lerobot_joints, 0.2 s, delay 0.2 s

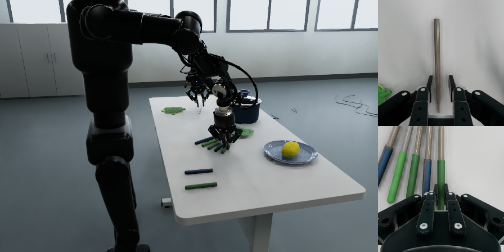R joints 81 -11 -42 55 -79 18 17, 429 -157 17, 18 24 -95, 80 -60 0, 13. L joints -79 11 76 -34 110 21 -34, 451 372 33, 18 6 -98, 94 -32 15, 27. Camera 69 -1220 509, 18 92 -35, 98 -19 0
{"right_j1.pos": 80.8, "right_j2.pos": -11.1, "right_j3.pos": -42.2, "right_j4.pos": 55.1, "right_j5.pos": -78.7, "right_j6.pos": 17.8, "right_j7.pos": 17.4, "right_grip.pos": 15, "left_j1.pos": -78.6, "left_j2.pos": 11.3, "left_j3.pos": 76.0, "left_j4.pos": -33.9, "left_j5.pos": 110.2, "left_j6.pos": 21.4, "left_j7.pos": -34.2, "left_grip.pos": 31}

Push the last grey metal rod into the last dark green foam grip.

{"right_j1.pos": 80.8, "right_j2.pos": -11.1, "right_j3.pos": -42.2, "right_j4.pos": 55.1, "right_j5.pos": -78.7, "right_j6.pos": 17.8, "right_j7.pos": 17.4, "right_grip.pos": 0, "left_j1.pos": -75.3, "left_j2.pos": 10.3, "left_j3.pos": 75.6, "left_j4.pos": -29.9, "left_j5.pos": 109.6, "left_j6.pos": 21.6, "left_j7.pos": -35.1, "left_grip.pos": 32}
